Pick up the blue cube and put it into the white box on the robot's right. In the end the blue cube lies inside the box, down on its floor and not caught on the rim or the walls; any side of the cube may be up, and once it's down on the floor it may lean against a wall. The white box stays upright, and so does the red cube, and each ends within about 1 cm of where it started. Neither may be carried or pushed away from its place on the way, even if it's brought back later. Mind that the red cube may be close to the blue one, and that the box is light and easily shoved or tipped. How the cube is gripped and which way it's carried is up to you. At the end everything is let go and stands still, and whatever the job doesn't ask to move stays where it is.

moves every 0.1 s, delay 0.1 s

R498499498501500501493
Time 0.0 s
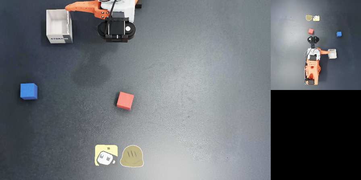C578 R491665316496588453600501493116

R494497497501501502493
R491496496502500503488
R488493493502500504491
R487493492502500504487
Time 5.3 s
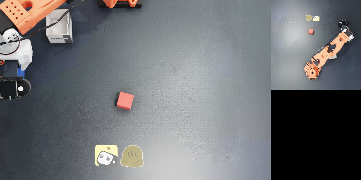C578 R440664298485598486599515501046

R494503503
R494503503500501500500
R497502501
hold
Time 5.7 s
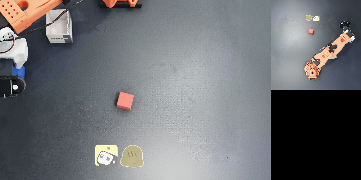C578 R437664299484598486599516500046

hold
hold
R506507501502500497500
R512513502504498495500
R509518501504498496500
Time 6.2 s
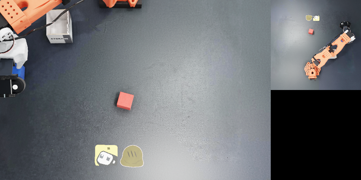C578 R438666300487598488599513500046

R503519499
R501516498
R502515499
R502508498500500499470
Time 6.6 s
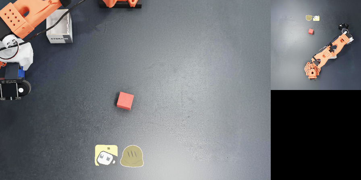C578 R438672300489599489599512501046

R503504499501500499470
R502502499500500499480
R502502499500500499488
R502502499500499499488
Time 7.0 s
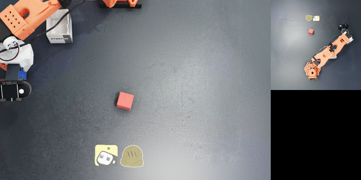C578 R438673300488599489599512501028

R502502499501499499488
R502496500500500500490
R502489500
R501480500498500502490
R500474500498500503490
R498474500497500503490
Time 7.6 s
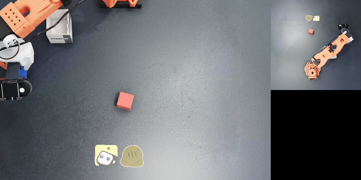C578 R440670300489599490599511501028

R498477500497500503490
R498485500498500503490
R498493499
R498496499
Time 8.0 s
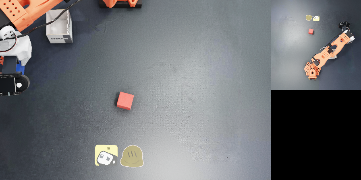C578 R440664301488599489599512501028

R498496500
R498496500
R498496500
R499497500
R499498500
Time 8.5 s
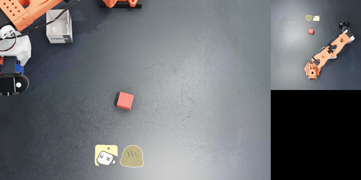C578 R439664300487598488599513501028

hold
hold
hold
hold
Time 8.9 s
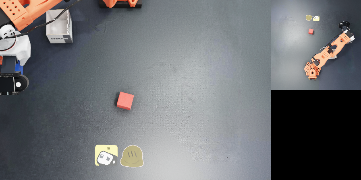C578 R439663300487598488599513501028

R502497503500505499490
R504494505499510498490
R507491508499514497490
R510492511500517496490
R510492511499518496490
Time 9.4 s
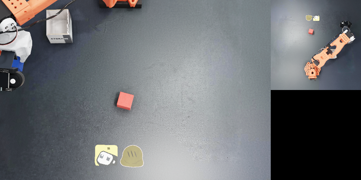C578 R441660302486598487599512489028

R510493511499518496490
R510494511500518496490
R510494512500519496490
R510495512500519496490
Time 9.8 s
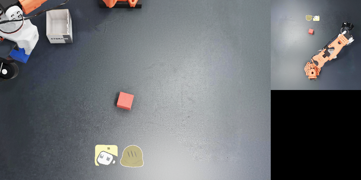C578 R445655306488599489591507460028

R509497513500519496490
R509498513500519496490
R510498512500519496490
R510500512500519496490
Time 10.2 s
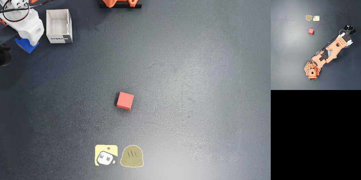C578 R449653311490599491577502436028

R509501512500519497490
R509501512500519497490
R509502512500519497490
R510503512500519497490
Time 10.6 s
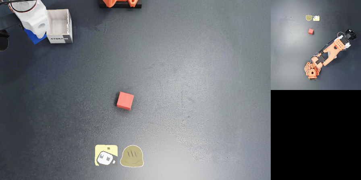C578 R453653315492599492556498417028

R510503512500519497490
R509503512501519497490
R509504512501519497490
R510505512501519497490
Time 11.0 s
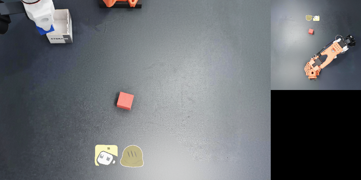C578 R457653320494600495531497405028

R510506512501519497490
R507510509501514498490
R504515506500510498490
R502517504500506499490
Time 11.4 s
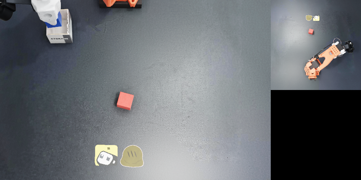C578 R460656324496600496508497400028

R501517502
R501511501
R501509501
R501511501
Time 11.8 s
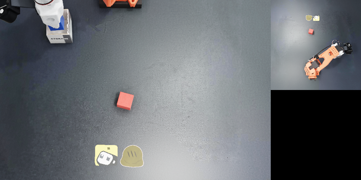C578 R460661324495600496506496400028

R502511502
R502509501
R501508501
R501509501
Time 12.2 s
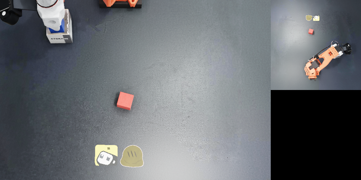C578 R460664324494600495506495400028

R502510502
R502509502
R502505501
R502503502
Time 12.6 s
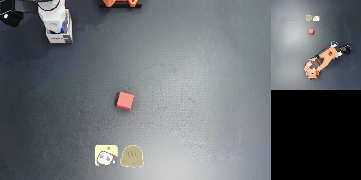C578 R460667324494600495505495400028

R501503502
R501502501
R502503501
R501502501
hold
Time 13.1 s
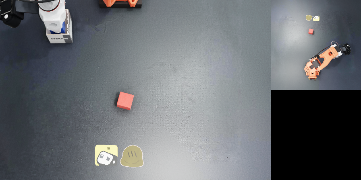C578 R460667324494600495505495400028

hold
hold
hold
R501501501501500499514
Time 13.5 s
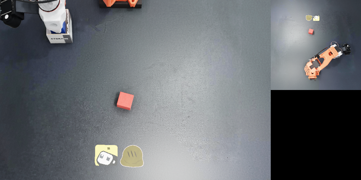C578 R460667324495600495505496400028

R500501501500500499505
R500495500499500502500
R500489499497499504500
R500483498495499508500
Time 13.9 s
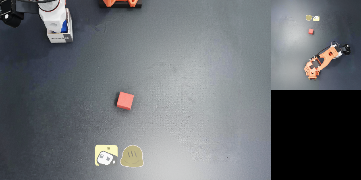C578 R460667324494600495505495400034

R500479498493499510500
R500478499493499511504
R500477500492499511500
R500481500493499510510
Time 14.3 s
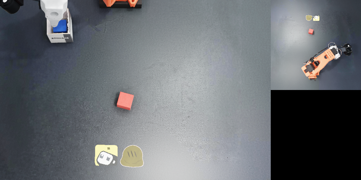C578 R460658324479597485506486401035

R500485499494499509508
R500491499497499505505
R500497499
hold
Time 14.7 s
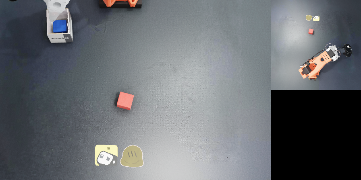C578 R460653324470593479507480402043

hold
hold
hold
hold
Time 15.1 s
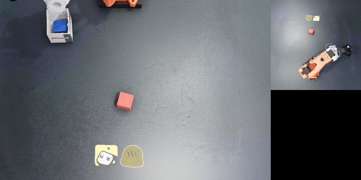C578 R460653324470593479507480402043

hold
hold
hold
hold
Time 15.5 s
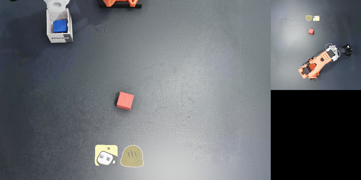C578 R460653324470593479507480402043

hold
hold
hold
hold
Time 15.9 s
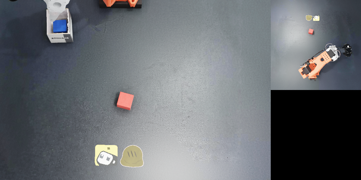C578 R460653324470593479507480402043

done
